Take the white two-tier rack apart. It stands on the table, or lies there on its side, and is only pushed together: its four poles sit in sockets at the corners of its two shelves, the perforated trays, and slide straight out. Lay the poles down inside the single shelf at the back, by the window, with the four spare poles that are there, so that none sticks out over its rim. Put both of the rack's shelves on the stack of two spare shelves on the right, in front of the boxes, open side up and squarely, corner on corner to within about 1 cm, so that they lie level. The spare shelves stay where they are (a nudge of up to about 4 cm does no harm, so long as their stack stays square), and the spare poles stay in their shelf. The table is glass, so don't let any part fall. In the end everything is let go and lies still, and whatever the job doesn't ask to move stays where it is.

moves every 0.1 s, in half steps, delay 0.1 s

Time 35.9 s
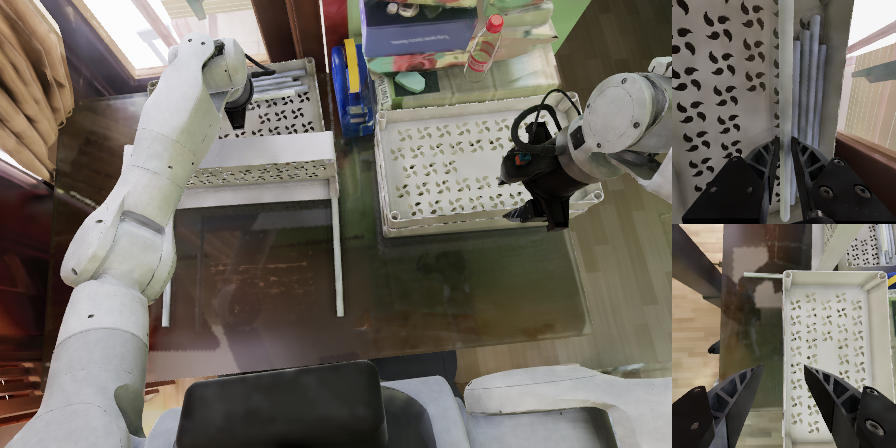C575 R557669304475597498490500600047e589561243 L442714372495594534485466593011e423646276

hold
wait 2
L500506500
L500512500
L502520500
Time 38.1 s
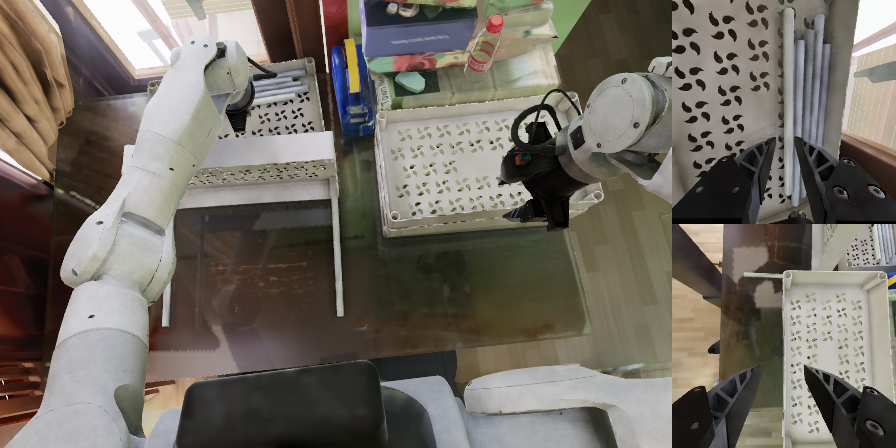C575 R557669304475597498490500600047e589561243 L443713371495594534486466593023e422646276

L498474498500500500525
L498470498500500500514
L500476502
L500488502
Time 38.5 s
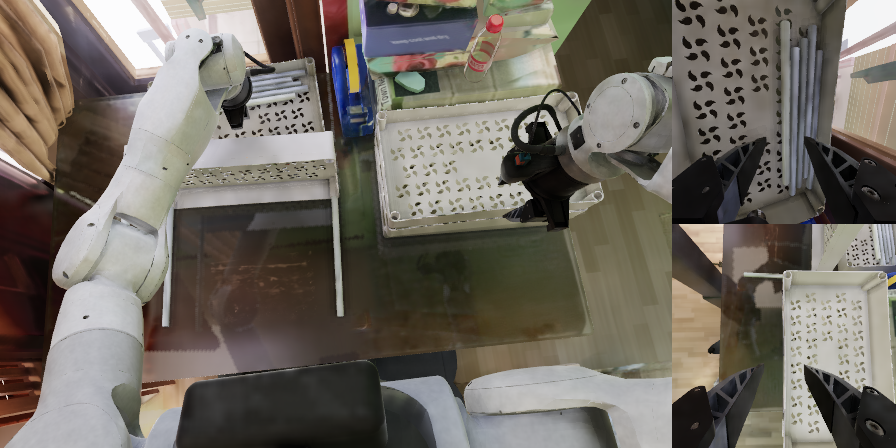C575 R557669304475597498490500600047e589561243 L443708371495594533485466593047e421645275

L500496500
hold
hold
hold
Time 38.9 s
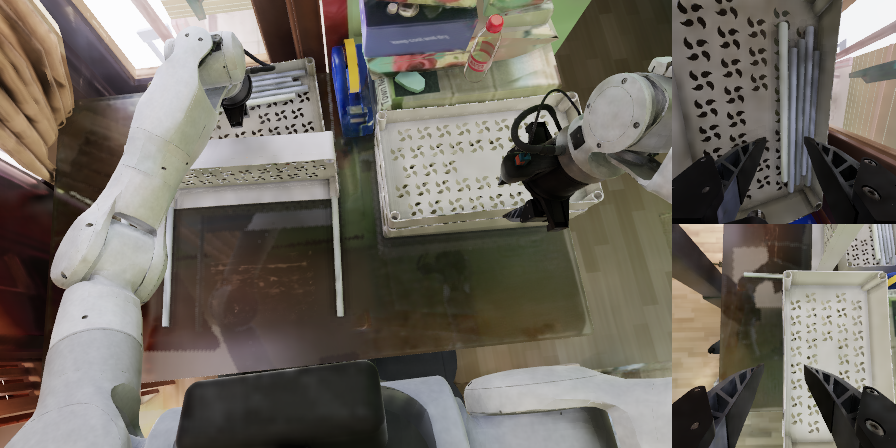C575 R557669304475597498490500600047e589561243 L443708371495594534486466593047e420644276

hold
L501492506502504502500e496496501
L507470519509518507500e493484507
L515440535516534515500e486468514
L524420542519546523500e483450520
L528410543520554529500e480436523
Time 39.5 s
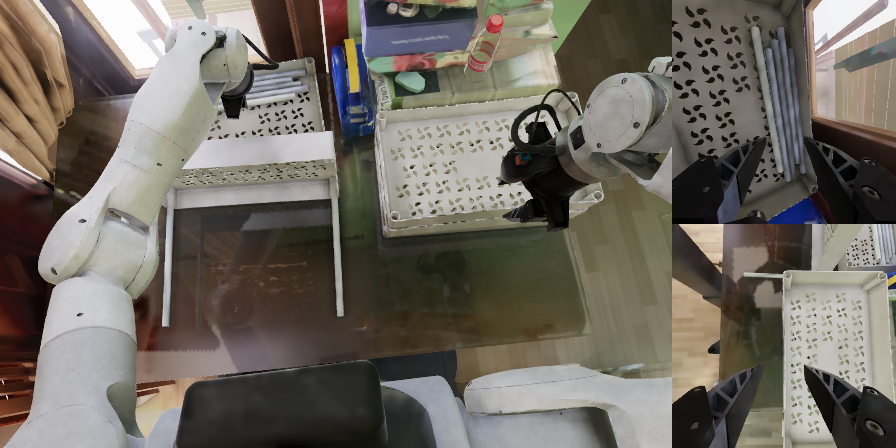C575 R557669304475597498490500600047e589561243 L446698376494590543510458590047e417639278

L527412535517560535500e477426521
L519424519512562538500e475422518
L511440506508560538500e474420512
L497458493502554537500e475424506
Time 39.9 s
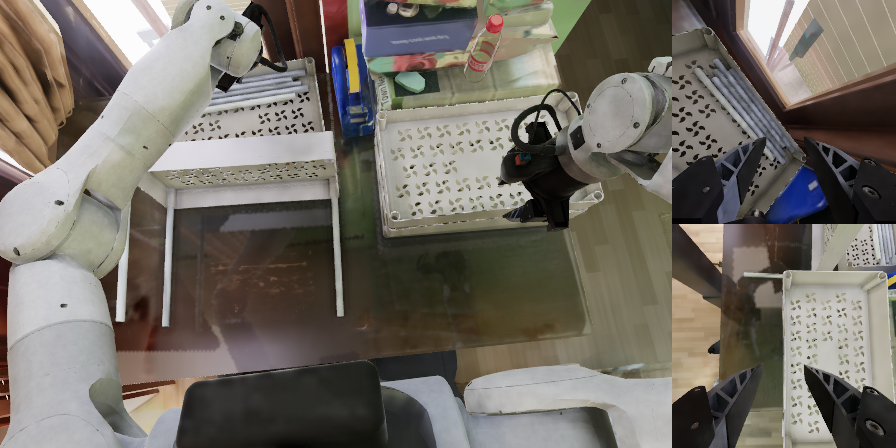C575 R557669304475597498490500600047e589561243 L451683380494584554562461568047e412623281

L482474483497544534500e478430501
L477486478494536527500e482440499
L475494480493526521500e486454496
L482496487496514514500e492472497
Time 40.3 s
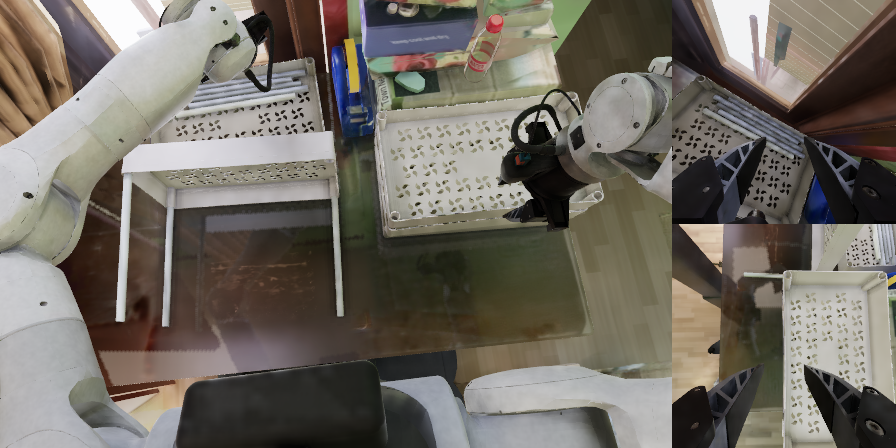C575 R557669304475597498490500600047e589561243 L447681376491585551582477552047e409613281

L492496497499506506500e498490500
hold
hold
hold
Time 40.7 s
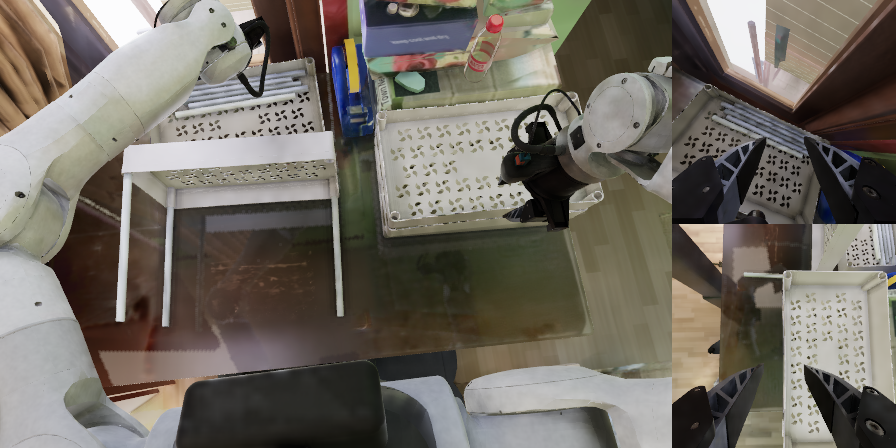C575 R557669304475597498490500600047e589561243 L446681375490585551583479551047e408610281

hold
L502496500e500496500
L502486500501508504500e496484499
L502472500505516509500e492468497
L499462496506524515500e489452492
L492458487503528519500e488438488
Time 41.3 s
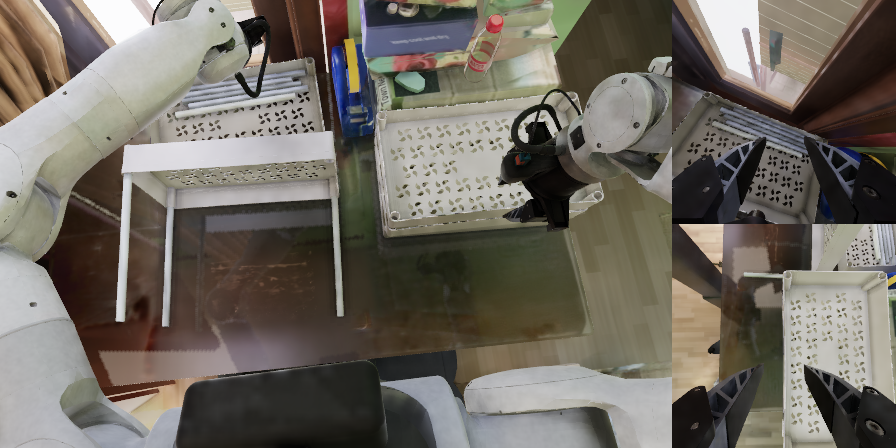C575 R557669304475597498490500600047e589561243 L447676375491584554589482541047e407604279

L483458477501532522500e485426481
L471460465498532526500e484416473
L455466450494530527500e482410463
L437472436490528527500e481408453
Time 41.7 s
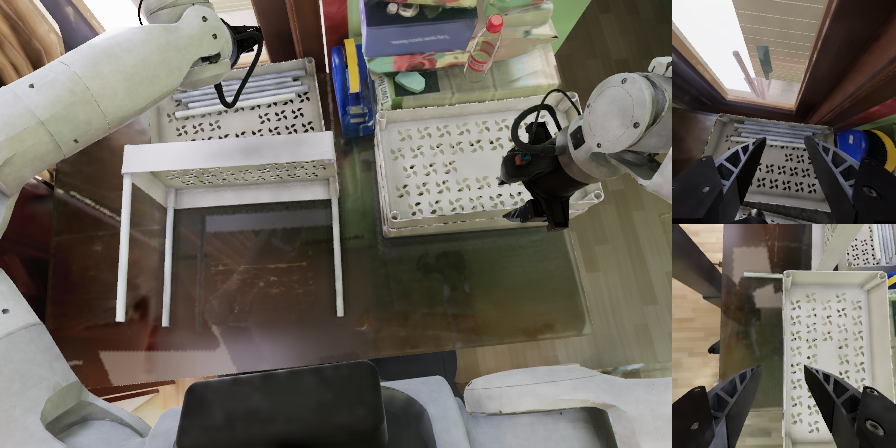C575 R557669304475597498490500600047e589561243 L442669368490583555598499519047e403589274

L420480419484524524500e479408442
L409488399479518521500e480410432
L401492383473512516500e481416424
L401496369470506510500e482426418
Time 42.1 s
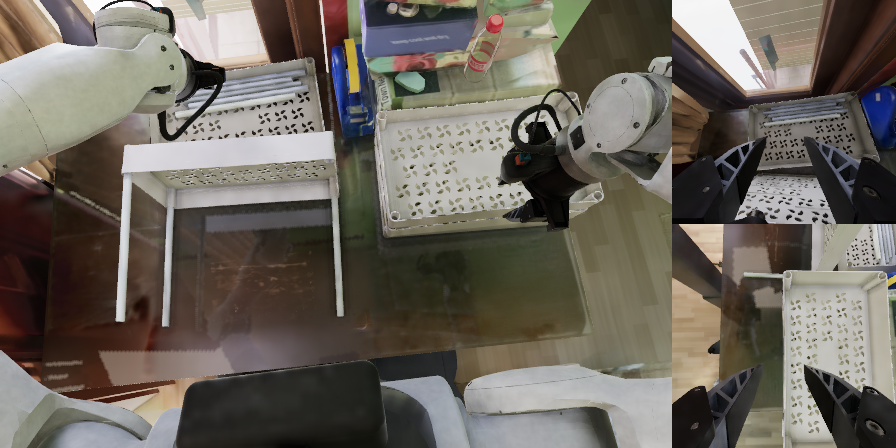C575 R557669304475597498490500600047e589561243 L425667348486589543599514502047e400572262

L408498360471498504500e483434412
L424500352470494497500e485444413
L440502353471494493500e487456413
L459504360473492490500e489466417
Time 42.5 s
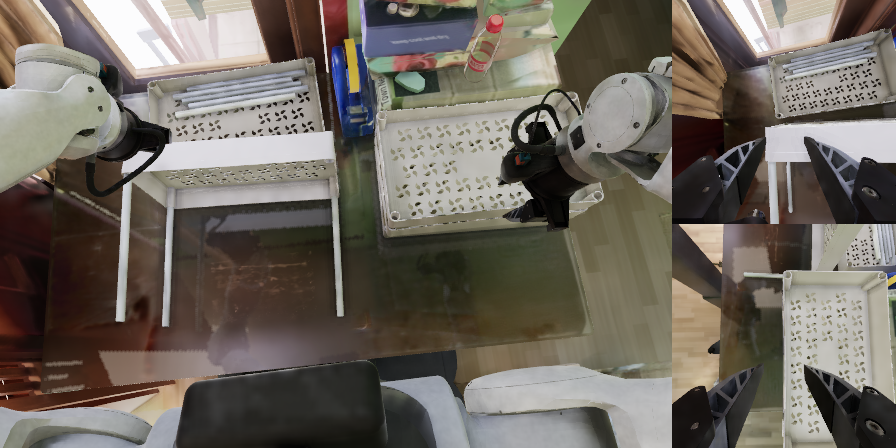C575 R557669304475597498490500600047e589561243 L409668314488597519599512501047e396560243

L478504371478490486500e492474424
L493504388480490485500e492482434
L502504407484492485500e494488446
L506502434490494488500e496492459
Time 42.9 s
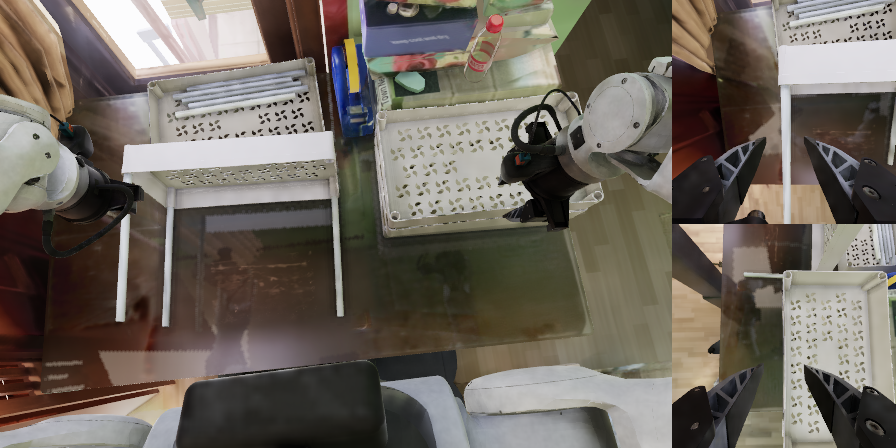C575 R557669304475597498490500600047e589561243 L408669295497600506600503505047e395556233

L502502460493496493500e498496475
L500500484e500498490
L501500496
hold
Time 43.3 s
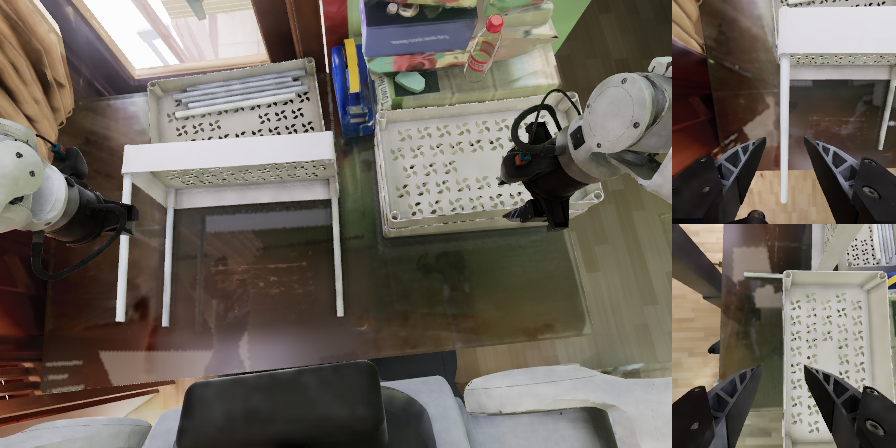C575 R557669304475597498490500600047e589561243 L408669290500600503600500506047e395556229

hold
hold
L500512498500498500485
L500524498500498500485
L499532496500500500491
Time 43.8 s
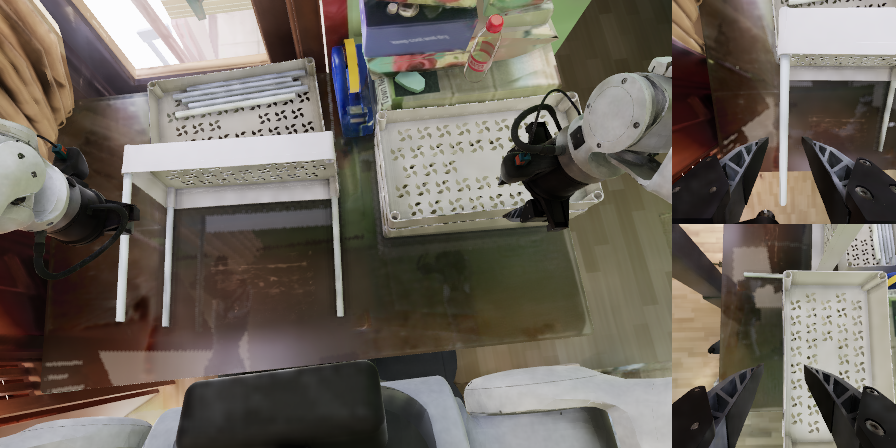C575 R557669304475597498490500600047e589561243 L408671290500600504600500507034e394556230

L499532496
L499530496e501504520
L499526496e505502521
L497520495
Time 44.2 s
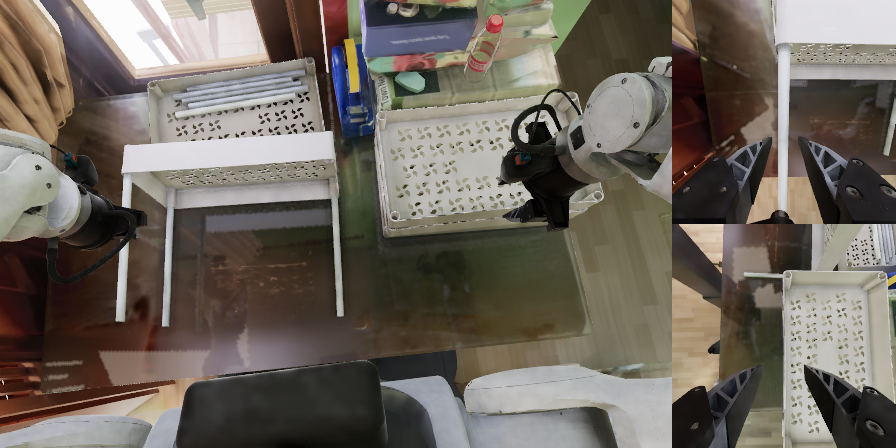C575 R557669304475597498490500600047e589561243 L408676290500600504600500507033e393558233

L498514498
L500512500
L500508500500500500476
L500502500500500500476
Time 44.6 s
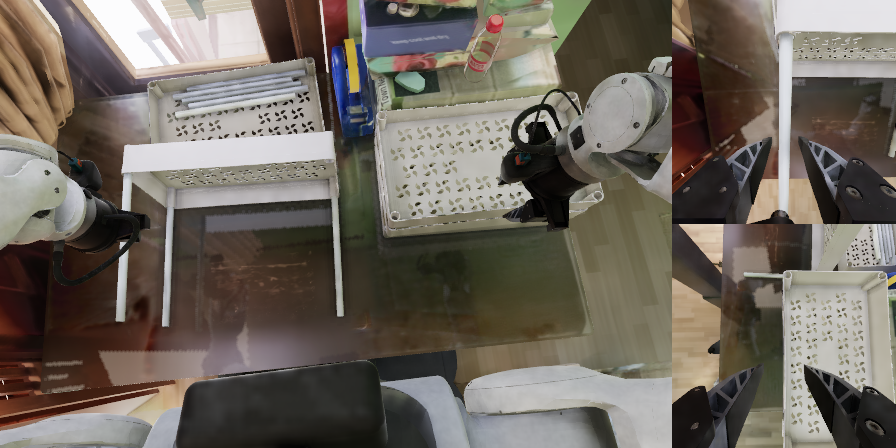C575 R557669304475597498490500600047e589561243 L408679289500600504600500507022e393559235

L500500502500500500488
hold
hold
hold
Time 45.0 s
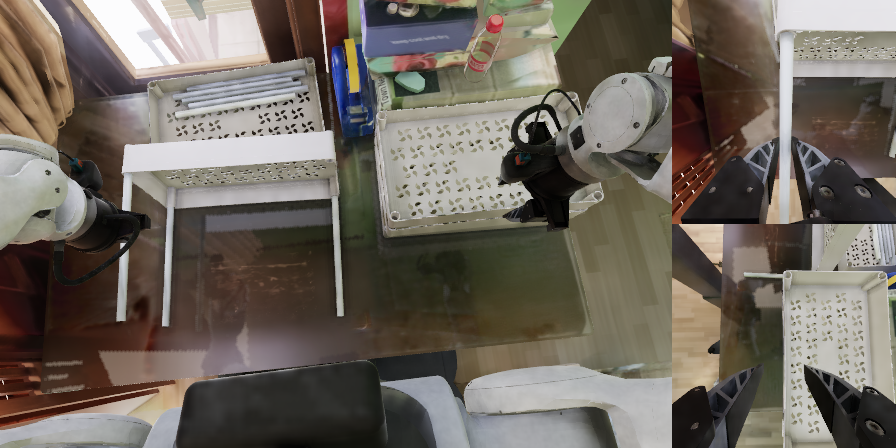C575 R557669304475597498490500600047e589561243 L408679290500600504600500507012e393559235

L501500494
L502500486
L500500484
L500502486
L498502486
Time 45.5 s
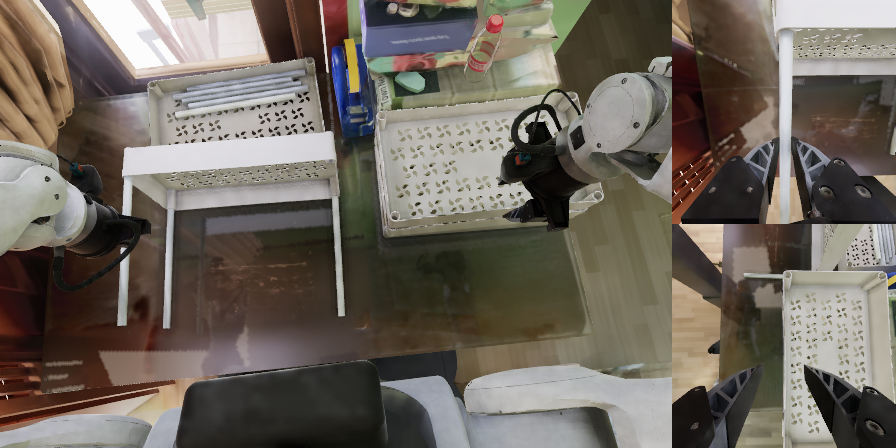C575 R557669304475597498490500600047e589561243 L408679287500600504600500507012e393558233

L498502486
L500500488
L500500490
L499500492
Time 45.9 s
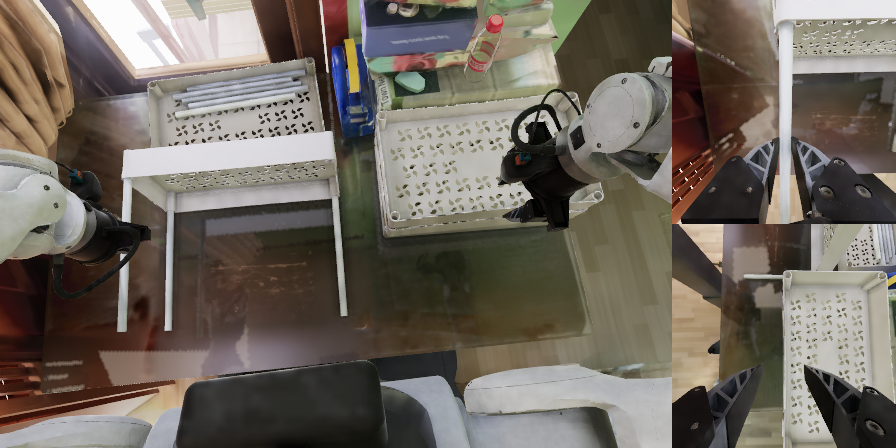C575 R557669304475597498490500600047e589561243 L409679285500600504600500507012e393558232

L499502492
L500502490
L500502488
L498500490
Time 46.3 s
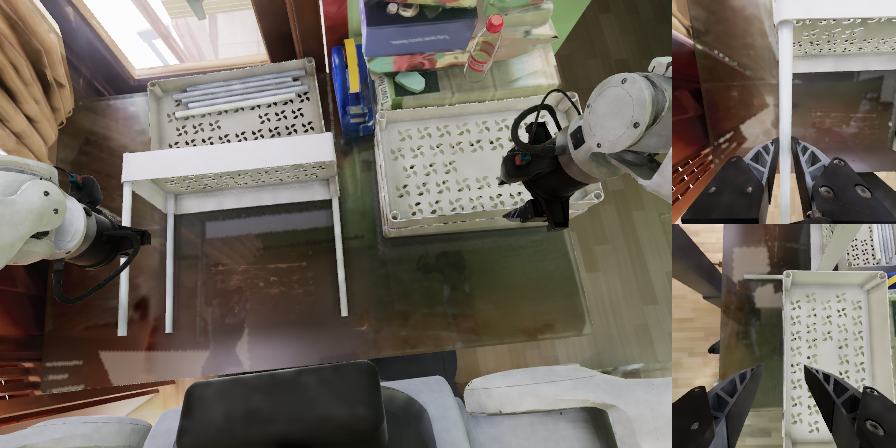C575 R557669304475597498490500600047e589561243 L409679283500600504600500507012e393558230

L498500490
L500500490
L501502492
L499502492500500500488
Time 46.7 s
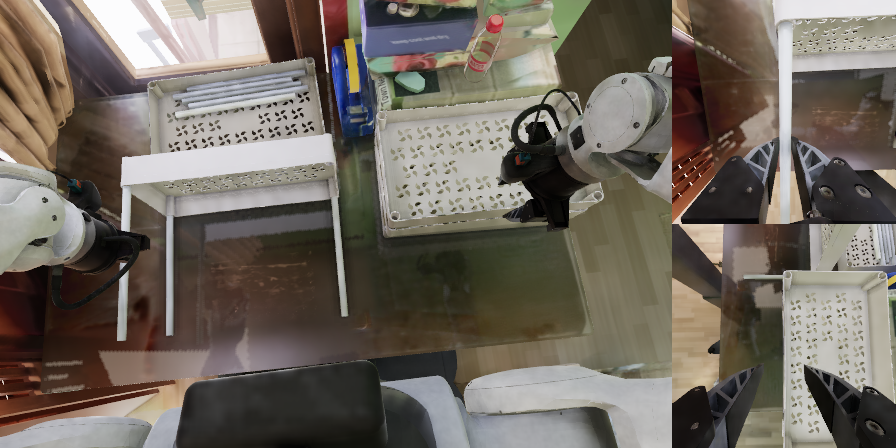C575 R557669304475597498490500600047e589561243 L409679282500600504600500507012e393558229

L500502490500500500488
L499500492500500500489
L499500496
hold
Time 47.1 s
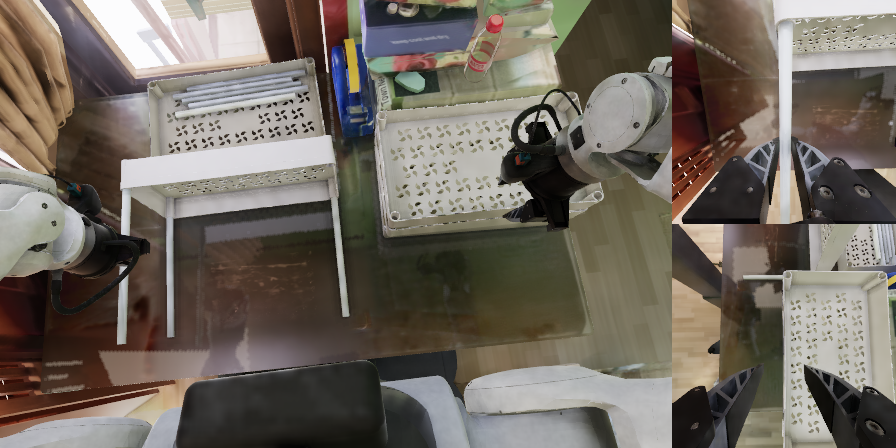C575 R557669304475597498490500600047e589561243 L409679281500600504600500507011e393557228

hold
hold
L504498499498496500490
L508496499496492499490
L508496501496494499490
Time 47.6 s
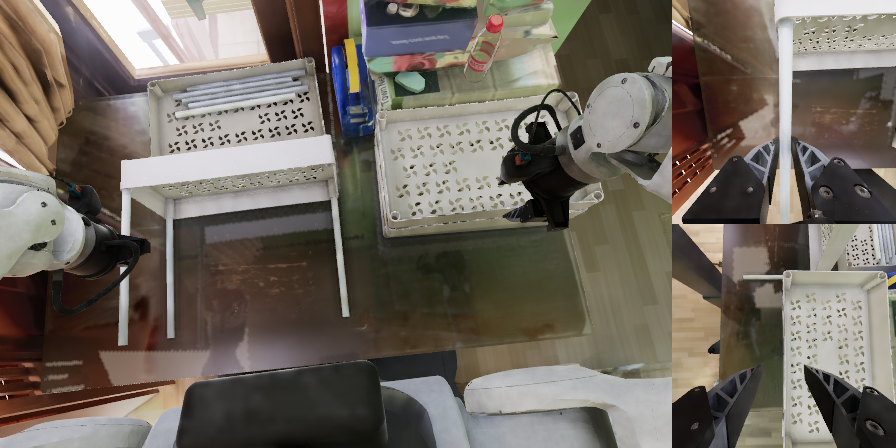C575 R557669304475597498490500600047e589561243 L410679280500600502599499510011e393557229

L506496503496494501490
L503498496
L501498492
L501500494
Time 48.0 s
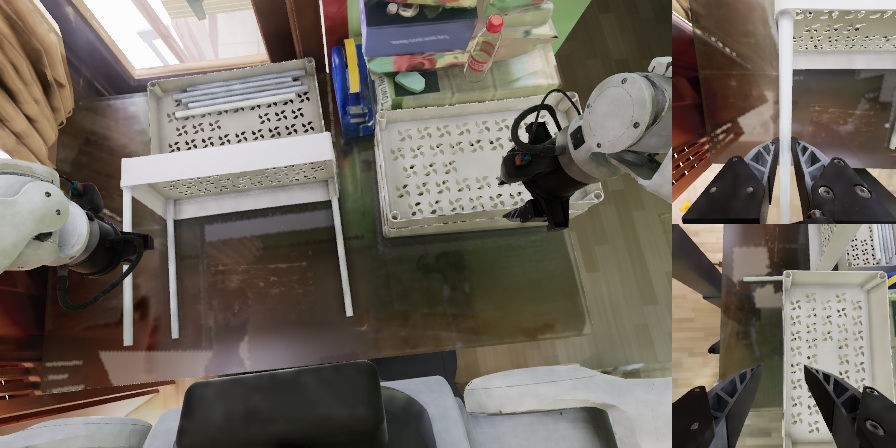C575 R557669304475597498490500600047e589561243 L411678280500600500599500513011e395556230

L499500494
L499500492
L500500490
L499500492
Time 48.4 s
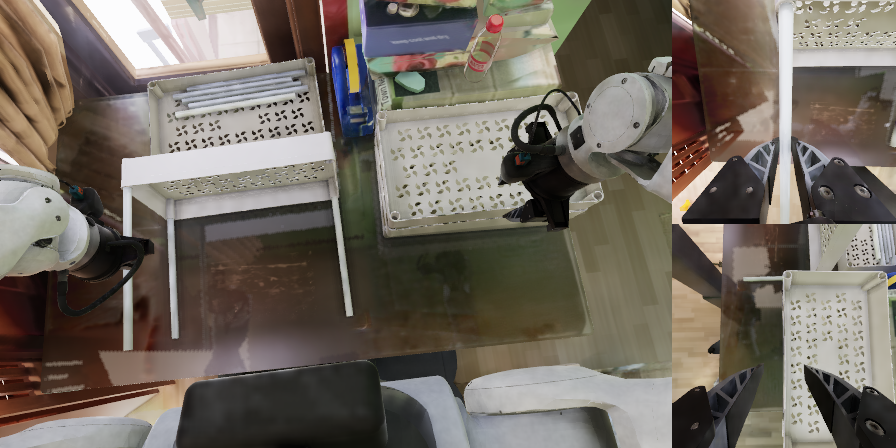C575 R557669304475597498490500600047e589561243 L411678278500600500599500513011e395556229

L501500496
L501500496
L501500492
L500500490
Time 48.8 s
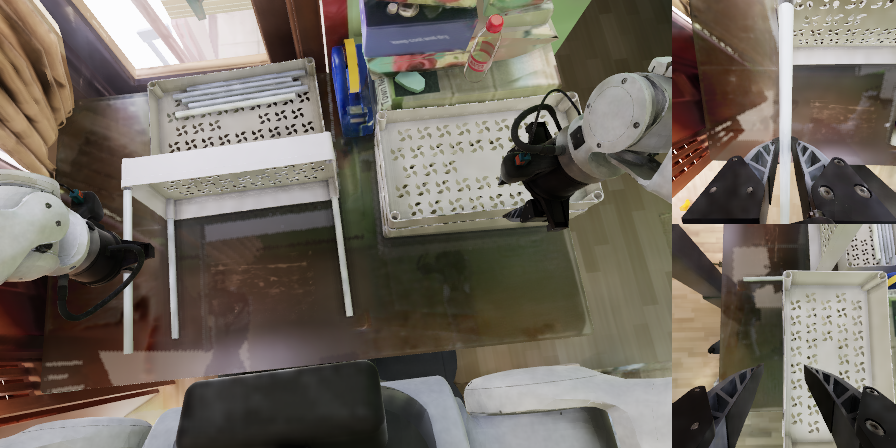C575 R557669304475597498490500600047e589561243 L411678277500600500599500513011e395555228

L499500492
L499500492
L499500492
L501500492
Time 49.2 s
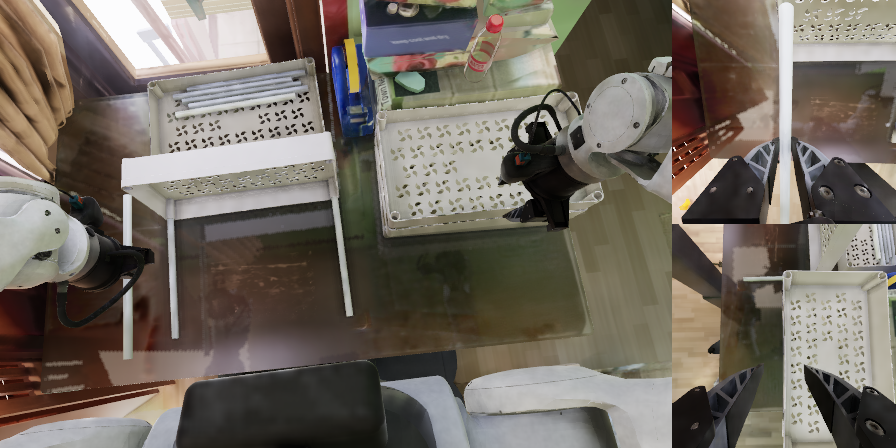C575 R557669304475597498490500600047e589561243 L411678275500600500599500513011e395555227

L501500494
hold
Le508494503
Le508494503
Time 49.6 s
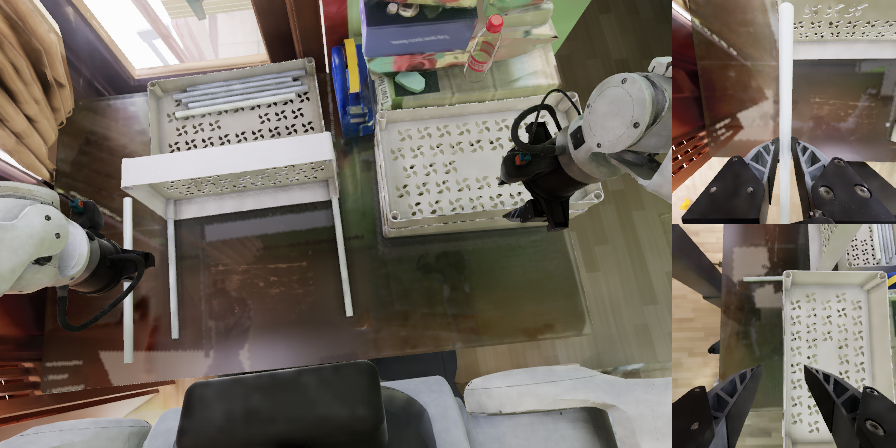C575 R557669304475597498490500600047e589561243 L412678274500600500599500513011e395555226

hold
hold
hold
L480488501503502505490e518484487
L441460499510504512490e553458460
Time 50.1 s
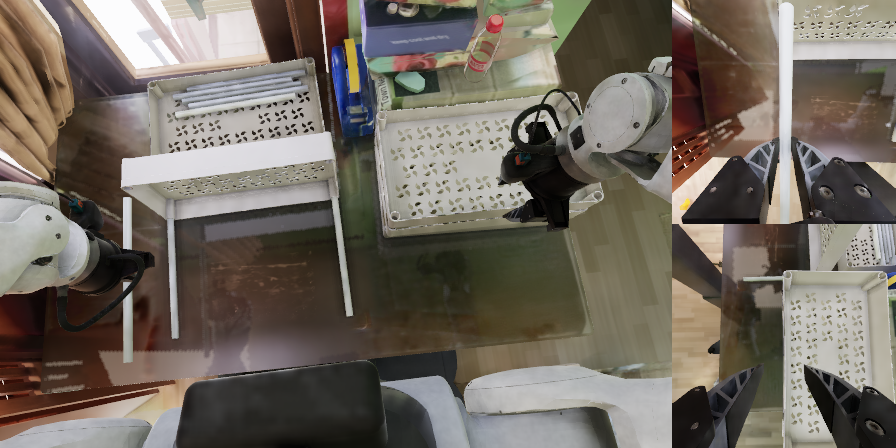C575 R557669304475597498490500600047e589561243 L410678274499600501599501512011e398553224

L432448495512504514490e563454447
L460468496507500509490e536476467
L490492498
hold
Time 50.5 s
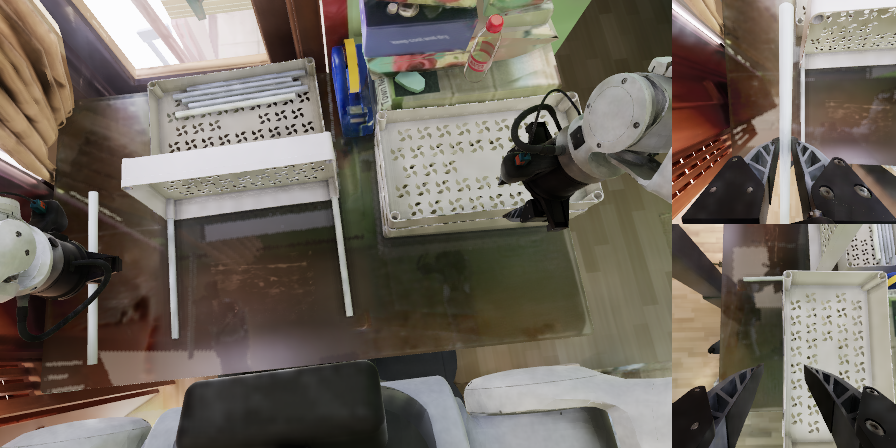C575 R557669304475597498490500600047e589561243 L401671274492600506599507510011e405548219

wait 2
L495498505502502502490e502498502
L484496524503506507490e504498515
L468494550504514511490e507498535
L455492578505524517490e510500554
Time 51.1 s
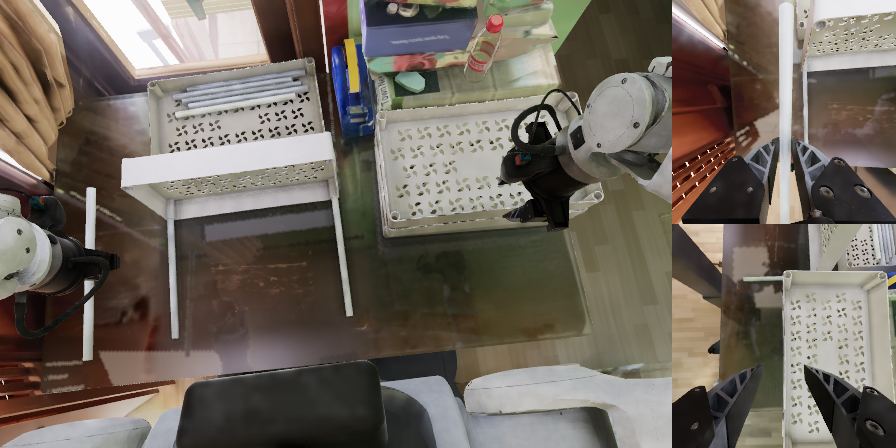C575 R557669304475597498490500600047e589561243 L396670281487599509599513503011e406548225

L450492599505530521490e513504571
L457492621505538521490e517510586
L468496639505546523490e519518596
L488506652505550523490e520530604
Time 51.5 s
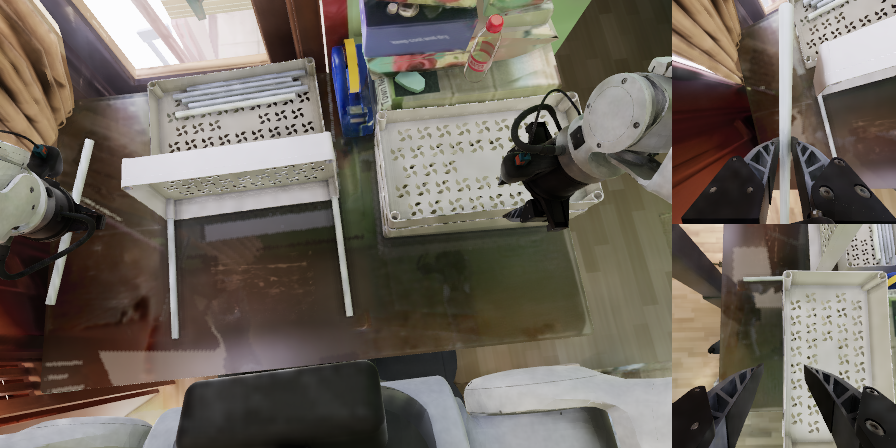C575 R557669304475597498490500600047e589561243 L388669302476595517594527479011e409550239

L513520660503556521490e523542611
L539534664499560518490e525556613
L566550658498562514490e527570610
L590566648496562510490e528582604
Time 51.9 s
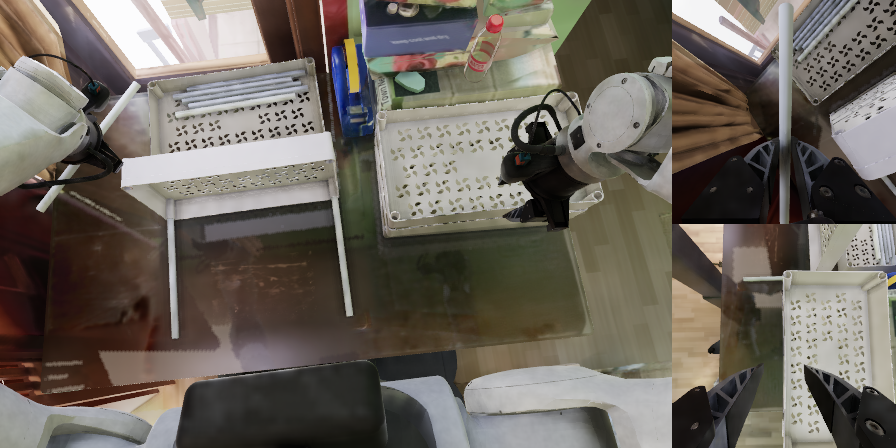C575 R557669304475597498490500600047e589561243 L394674336473592530571540442011e414561260

L607578630495558507490e532592596
L620588612493554503490e531598584
L624594588494550501490e531602572
L619594567494544499490e531602558
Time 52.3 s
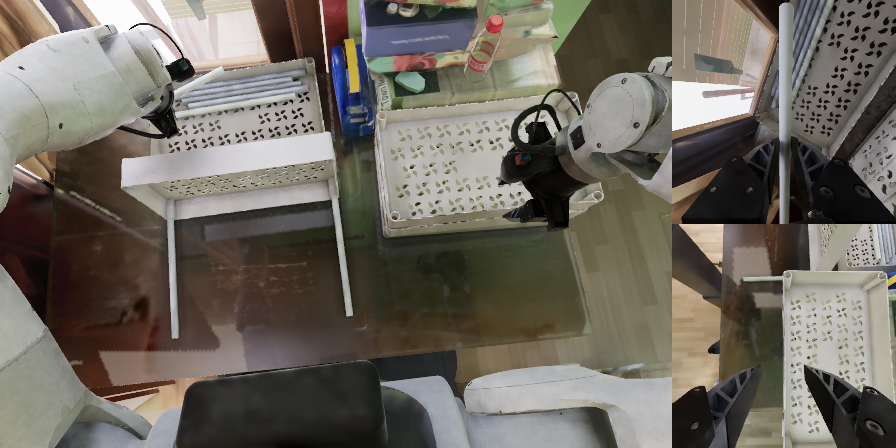C575 R557669304475597498490500600047e589561243 L417691360482592536540540417011e420579278

L612592548494536499490e531598545
L598584534494530497490e529592535
L584574519494524497490e525580524
L563560512494518497490e520566515
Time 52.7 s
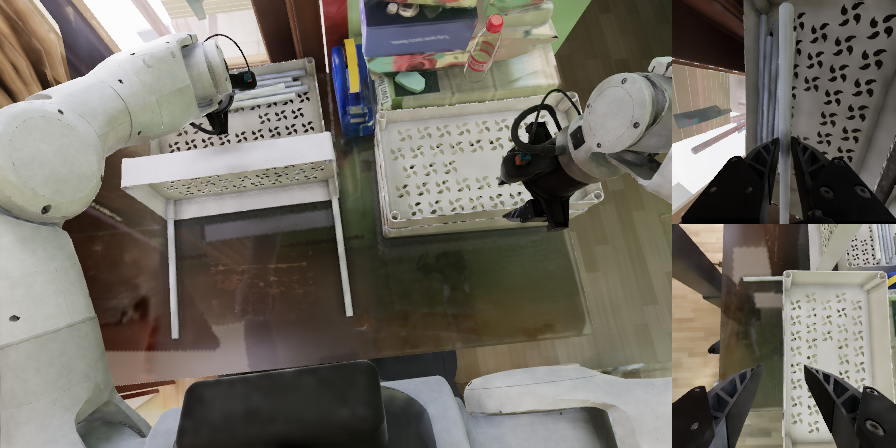C575 R557669304475597498490500600047e589561243 L438709367491593535518536408011e426597286

L548544503496512497490e515550508
L526526502e507528505
L512510502e504512503
L504500503
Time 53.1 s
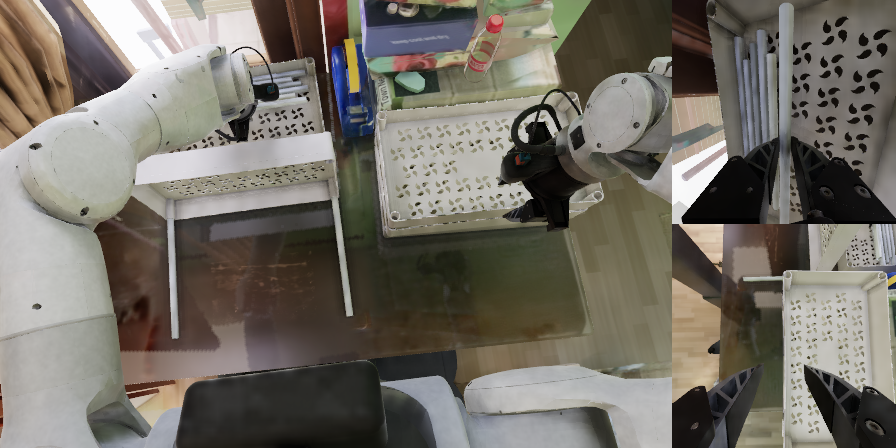C575 R557669304475597498490500600047e589561243 L442714367493594534514534407011e427604287

L504496503
L504498503
hold
hold
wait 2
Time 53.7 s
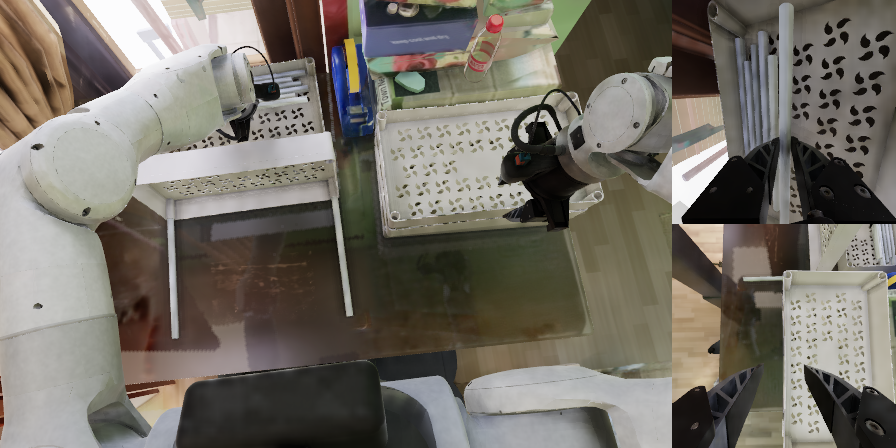C575 R557669304475597498490500600047e589561243 L442714368493594534515535407011e428605287

hold
L500506500
L500510500
L500520500
L500526500
L498520498
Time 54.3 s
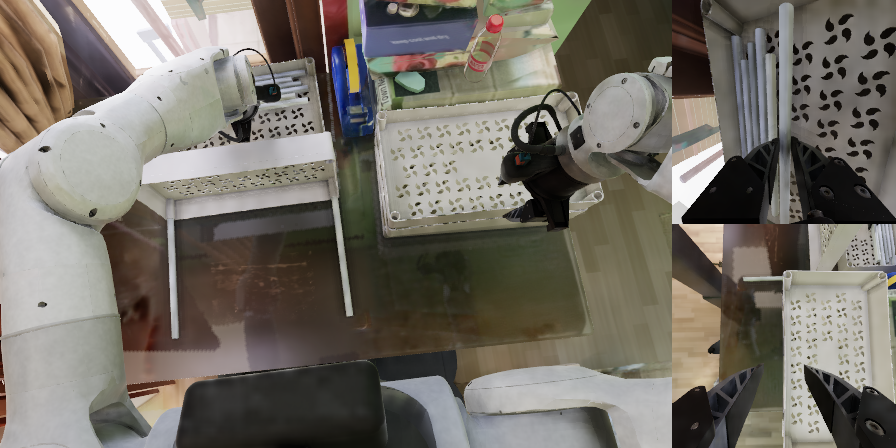C575 R557669304475597498490500600047e589561243 L443718368493594534515535407011e428607287

L498512500
L498510502
L498508500500502500514
L498504500498502500513
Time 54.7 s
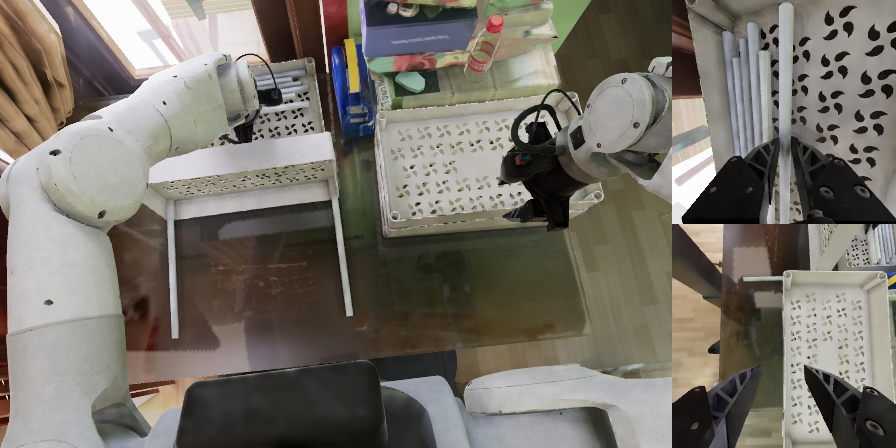C575 R557669304475597498490500600047e589561243 L443719368494594534514534407018e429609288

L496500501500500500510
L496500501
hold
hold
